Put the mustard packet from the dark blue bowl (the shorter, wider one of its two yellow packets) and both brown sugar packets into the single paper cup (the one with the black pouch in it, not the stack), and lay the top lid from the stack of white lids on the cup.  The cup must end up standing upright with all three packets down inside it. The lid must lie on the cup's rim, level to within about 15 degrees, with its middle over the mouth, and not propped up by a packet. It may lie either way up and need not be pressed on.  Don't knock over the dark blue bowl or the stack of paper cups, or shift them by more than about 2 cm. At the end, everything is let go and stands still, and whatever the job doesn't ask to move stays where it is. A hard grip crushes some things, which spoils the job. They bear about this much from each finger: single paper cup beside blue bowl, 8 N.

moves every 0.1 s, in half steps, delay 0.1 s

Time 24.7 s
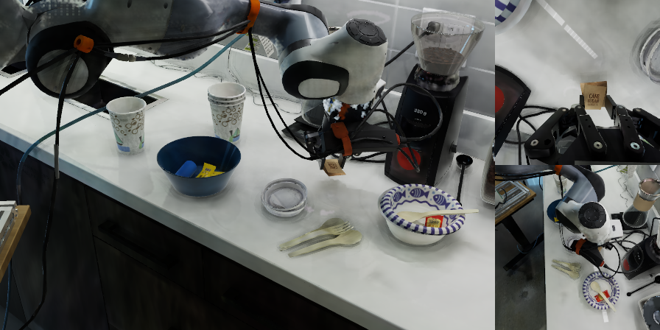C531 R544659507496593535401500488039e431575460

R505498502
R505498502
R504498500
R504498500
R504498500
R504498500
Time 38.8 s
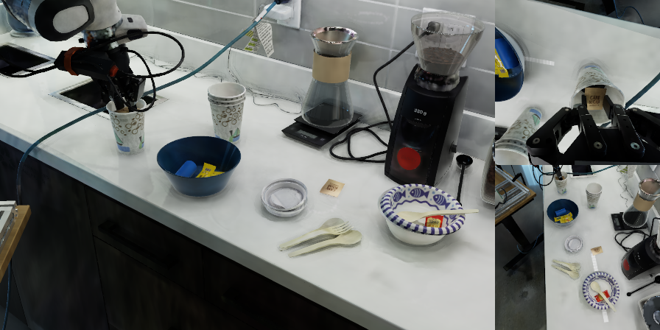C531 R432644543511597520411501545033e355521457

R497506499
R495502498
R495500498
R494500497
R496498497
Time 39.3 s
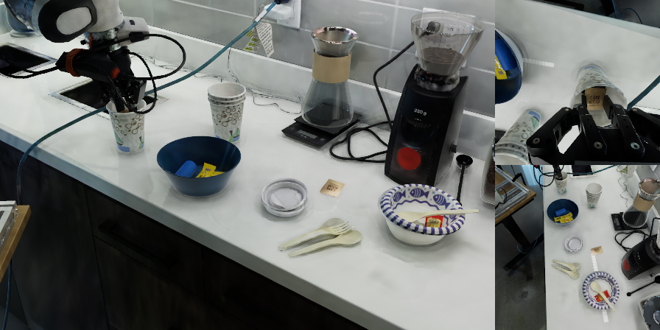C531 R432646543510598518411500545033e356521458

hold
hold
hold
hold
R499500498500500500506
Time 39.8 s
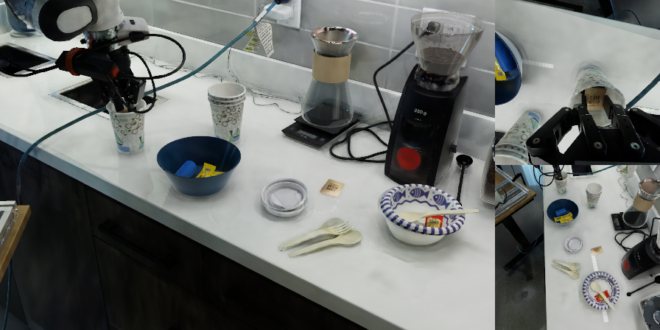C531 R431646543509598518411500546033e356521458

R499500498500500500506
R499500498500500500505
R500498500
R499476498
R498454496
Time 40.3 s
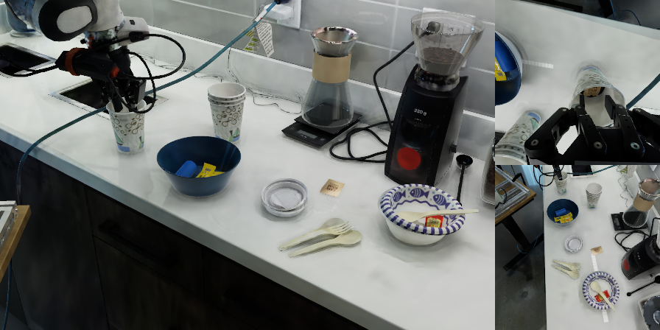C531 R431646543509598517411500545039e356521457

R517426489
R533406480
R557424472
R573450468505496497500
R584478466506494499500
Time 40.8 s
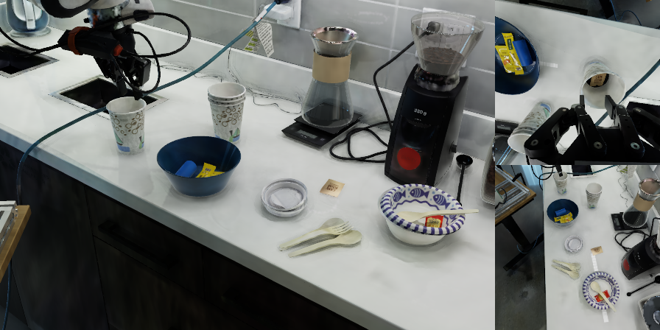C531 R437633540510598517412501547039e352521455

R587498467504494500500
R590506473505494502500
R594508477505494502500
R569510488504494500500
R571510489504494500500
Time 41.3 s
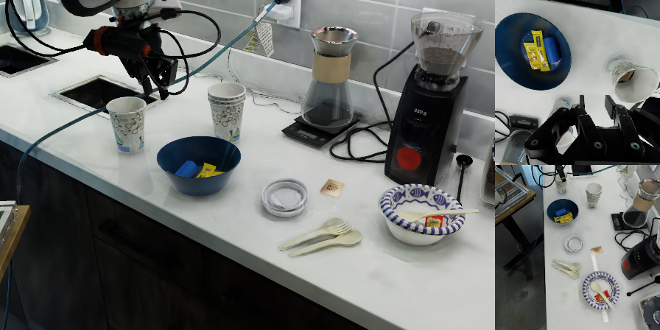C531 R453631532511598519412501548039e357521455

R575510487504492500500
R590508481504492498500
R572510486504494498500
R577514486504494498500
R578516485504494498500
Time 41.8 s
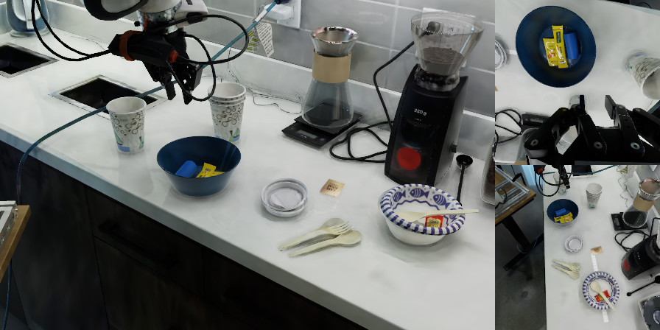C531 R465631528512597520412500548039e365522456

R592518481504492498500
R573516488504492498500
R577522486504494498500
R581524486504494498500
R592526481505494497500
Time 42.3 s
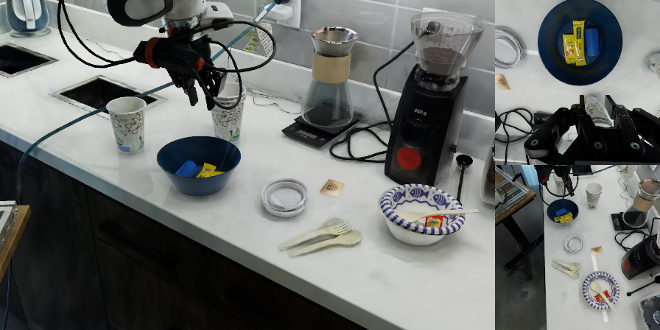C531 R478632523512597522412500548039e373523456

R573524488504494498500
R577528486504494498500
R581532486505492497500
R591536483505492497500
R573532488505494497500
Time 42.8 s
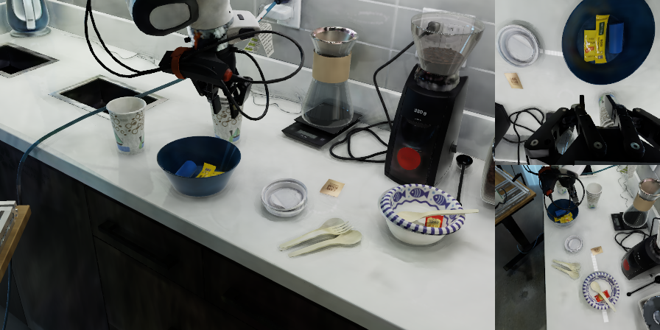C531 R489634519512597523412500548039e382526457

R578536488505494497500
R580540489505494497500
R590542486505494497500
R572536491505494497500
R574542490505494497500
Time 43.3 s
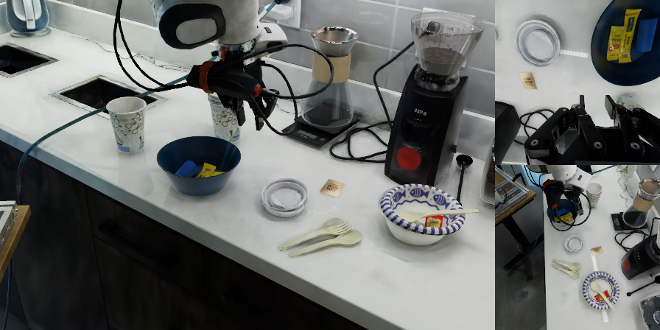C531 R502639514513596524412500548039e392530457

R578546488505494497500
R587550485505494497500
R570544490505494497500
R574546490505494497500
R577548491505494497500
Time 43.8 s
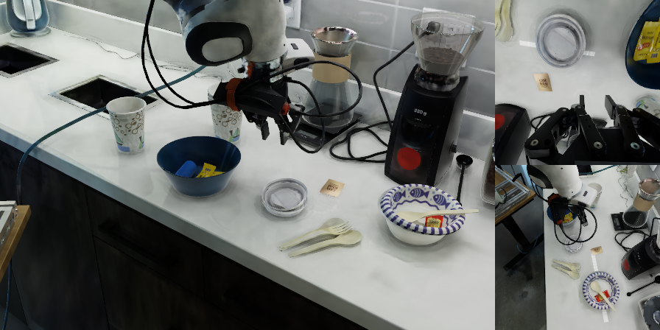C531 R516645509514596526412500548039e402537456

R586552486507494496500
R568544491505494497500
R571548489505496497500
R572548491506496499500
R575548492506494499500
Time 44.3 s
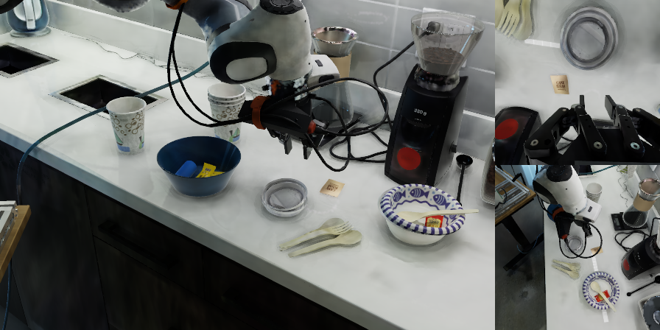C531 R528651504515595527412500548039e411544456

R567546494506494499500
R561544495504494498500
R551540498504494498500
R544534502504494498500
R536530504504494498500
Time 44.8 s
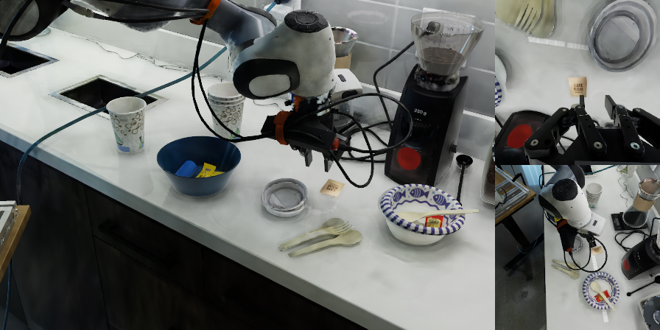C531 R538656501516595528413500549039e419552455

R531528504504494498500
R527528504504492500500
R524528503503492501500
R524528503502494499500
R522528504504494498500
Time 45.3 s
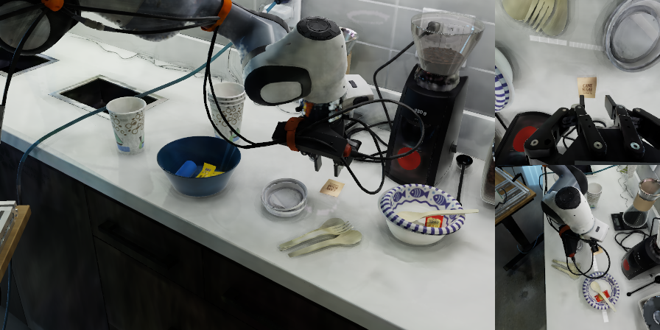C531 R542657499516594529412500548039e422557455

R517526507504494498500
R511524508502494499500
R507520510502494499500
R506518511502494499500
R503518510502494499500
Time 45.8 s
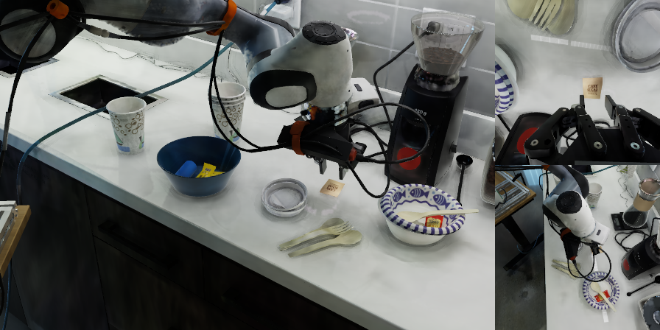C531 R544659499516594529413500549039e423559454

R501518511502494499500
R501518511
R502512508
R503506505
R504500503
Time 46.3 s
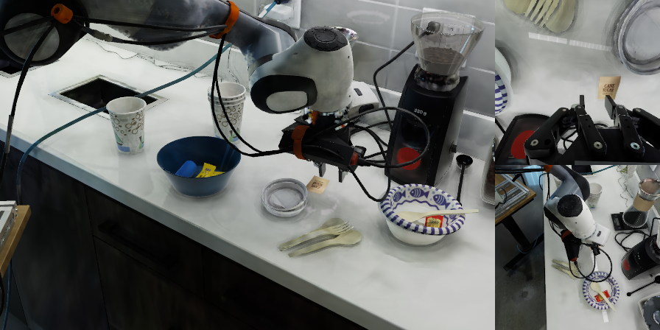C531 R544661500515594531411499546039e424560455

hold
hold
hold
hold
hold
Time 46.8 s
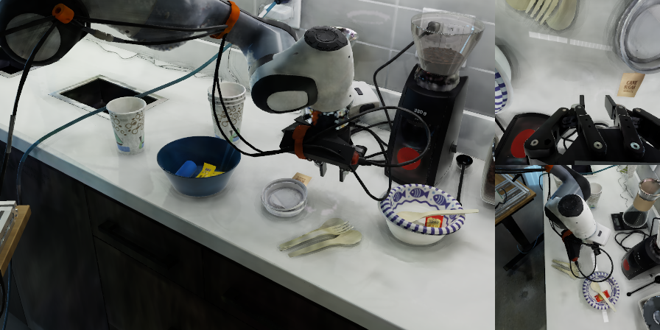C531 R545661500516594531411500546039e424560455

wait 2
R471502509500500500519
R442502519500500500519
R436502521500500500516
R422500524500498500506
R420496520
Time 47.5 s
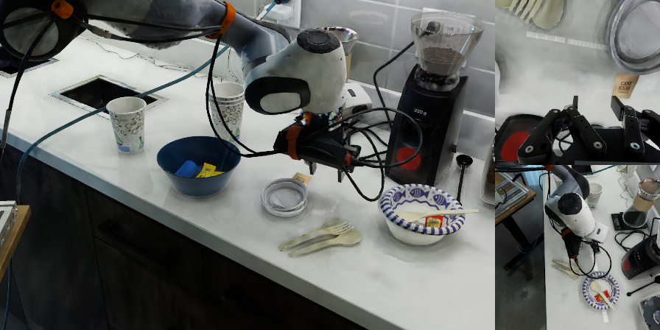C531 R541662503516594531411500546058e423559456

R420496516
R426496510
R438494506
R453500505
R466506504
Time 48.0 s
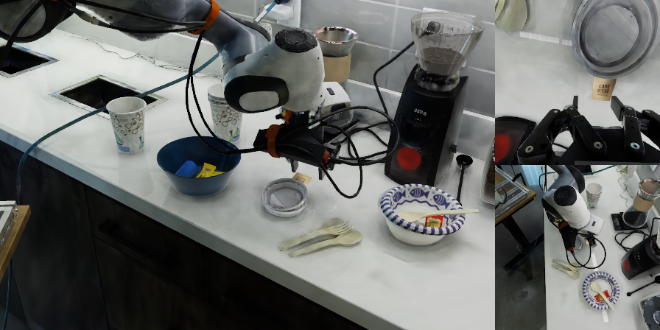C531 R533663506515594531411499546058e419553457

R473510505
R479512507
R481514508
R485514510
R487514509
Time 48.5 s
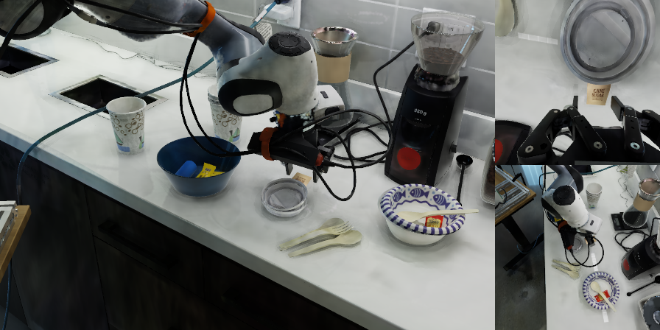C531 R530665507515594531411499546058e418552457

R489510508
R490508507
R492504506
R491504505
R491502505
R491502505
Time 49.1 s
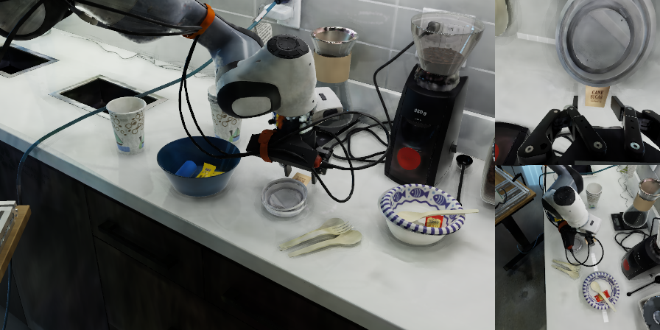C531 R530667507515594531411499545058e418552458

R491502505
R493500504
R496498500
R496496497
R498494496
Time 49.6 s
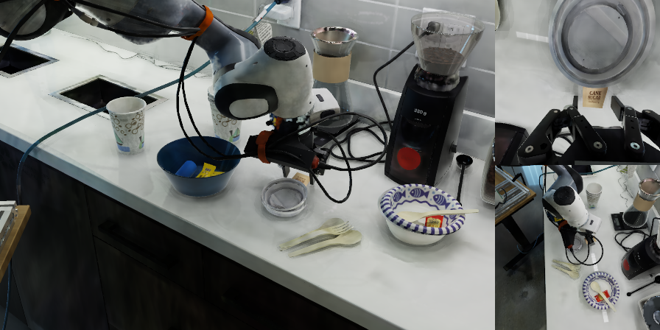C531 R529668508516594531411500545058e418552458

R498494496
R498494496
R496496497
R497498499
hold
hold
